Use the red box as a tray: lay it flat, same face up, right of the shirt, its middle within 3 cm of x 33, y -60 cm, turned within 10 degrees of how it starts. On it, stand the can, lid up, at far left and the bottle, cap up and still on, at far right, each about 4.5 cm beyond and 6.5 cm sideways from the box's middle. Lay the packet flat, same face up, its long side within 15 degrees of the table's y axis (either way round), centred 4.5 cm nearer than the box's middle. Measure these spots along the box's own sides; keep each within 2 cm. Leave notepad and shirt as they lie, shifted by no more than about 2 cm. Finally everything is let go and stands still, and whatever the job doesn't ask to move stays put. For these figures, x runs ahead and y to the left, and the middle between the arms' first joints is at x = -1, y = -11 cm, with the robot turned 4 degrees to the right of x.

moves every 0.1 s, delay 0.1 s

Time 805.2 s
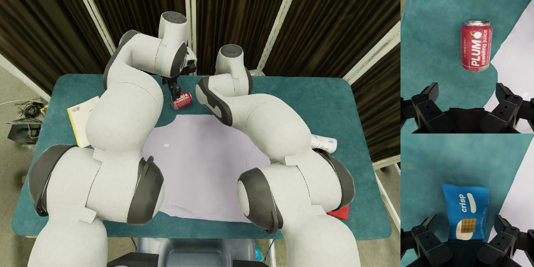C568 R527718374501600500534500406085e547610265 L470693375484598490545498411085e458599266

R501498498499500500460
R501498498500500500460
R501498498500500500460
R501498498500500500460
R501498497499500500460
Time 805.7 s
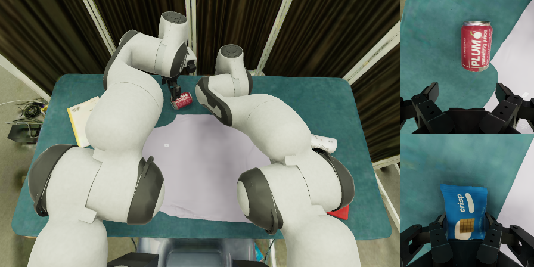C568 R527718374500600501534501406050e547610265 L470693375484598490545498411085e458599266

R501500497499500500460
R501499498499500500460
R501499498499500500460
R501499498
R501499498
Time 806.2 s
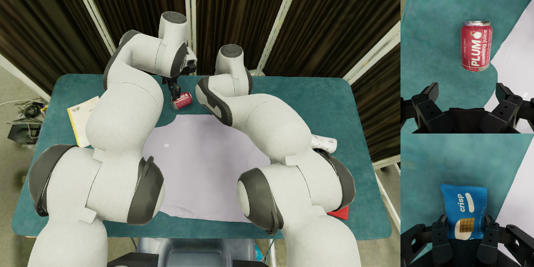C568 R527717374501600501534500406046e547609265 L470693375484598490545498411085e458599266

R501499498
R501499498
R501499498
R501499498
R501499498
R501499498
R500485499
R500471499
R502453497
R505440495
R514444483500501501490
R522453472500502501490
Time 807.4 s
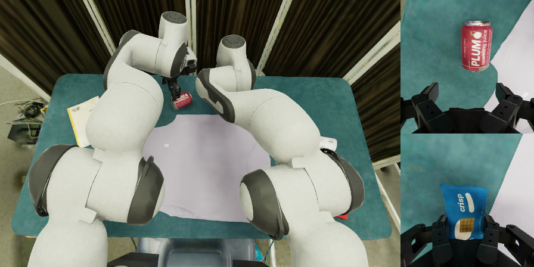C568 R528706374501600500534500406046e548603262 L470693375484598490545498411085e458599266

R529472461500503501490
R531486455499503501490
R531495455501503501490
R520499467501502502490
R519499468502502502490
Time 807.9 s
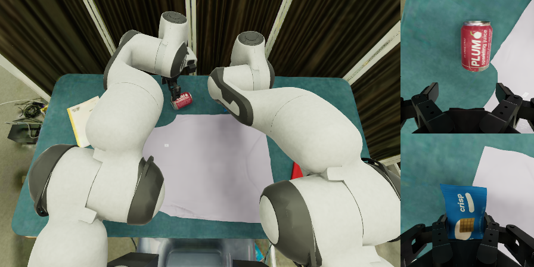C568 R539696362502600498530498405046e552587253 L470693375484598490545498411085e458599266

R519498469503502502490
R523498466503502503490
R518497473503502503490
R520496472503502503490
R520495471503502503490
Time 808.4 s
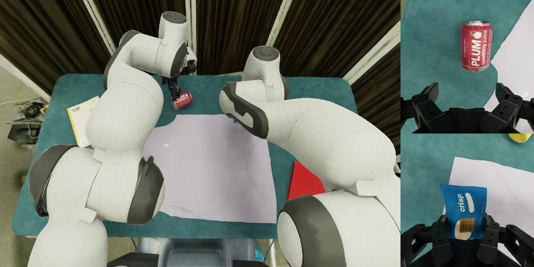C568 R548697350503600498526497403046e555578246 L470693375484598490545498411085e458599266

R523495468503502503490
R517495475503501503490
R518495474503501503490
R519495473504501504490
R522496470504501504490
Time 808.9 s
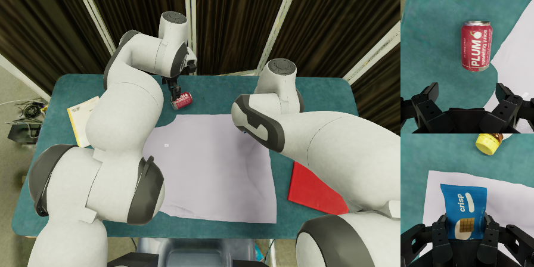C568 R557697338503600497521496402046e558572239 L470693375484598490545498411085e458599266

R518496477503500504490
R520495476503501503490
R520495475504501503490
R523496472504501503490
R517496478504501503490
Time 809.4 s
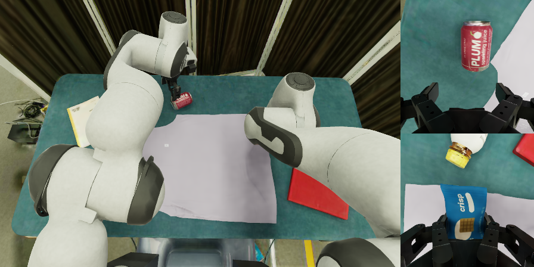C568 R567697326503600497518496402046e561567231 L470693375484598490545498411085e458599266

R519495477504501503490
R520494476504501503490
R524495473504501503490
R519495480504501503490
R521495479504501502490
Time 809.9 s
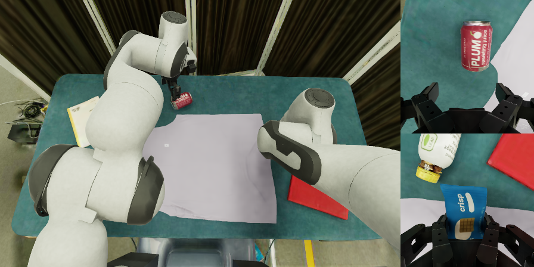C568 R577697313502600496514496401046e563562223 L470693374484598490545498411085e458599266

R522495478504501502490
R525495474505502502490
R519495481505501502490
R521494480505501502490
R522494478504501502490
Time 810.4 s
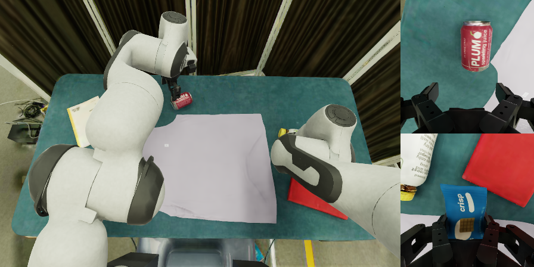C568 R585697303502600496511496401046e564560217 L470693374484598490545498411085e458599266

R526494475504501502490
R521494482504501502490
R523494481505501501490
R524494479505501501490
R528495475505501501490
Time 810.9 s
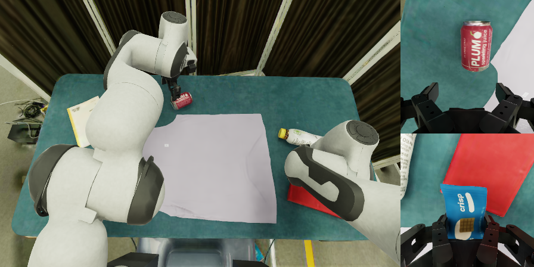C568 R593697292501600496507496400046e565558210 L470693374484598490545498411085e458599266

R523495482505501501490
R525495481505501500490
R527494479504501500490
R530494475504501500490
R526494482504500499490
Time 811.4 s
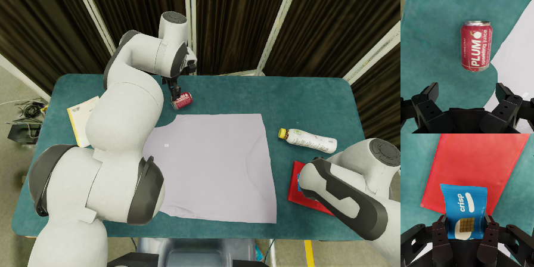C568 R603697279499600497502497400046e566556203 L470693374484598490545498411085e458599266

R528497481504500499490
R529500479504500498490
R528501481504499498490
R526511484504499498490
R523518488503499498490
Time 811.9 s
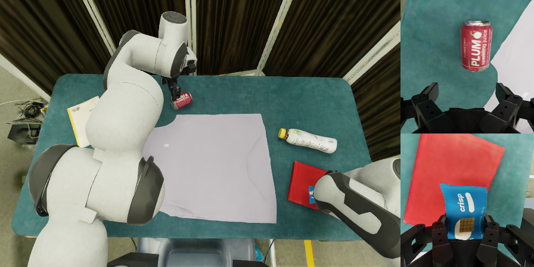C568 R610698270499600498499498400046e567556199 L470693374484598490545498411085e458599266

R518516495503498498490
R514521501502498498490
R512524507502498498490
R511526509502498499490
R510522510
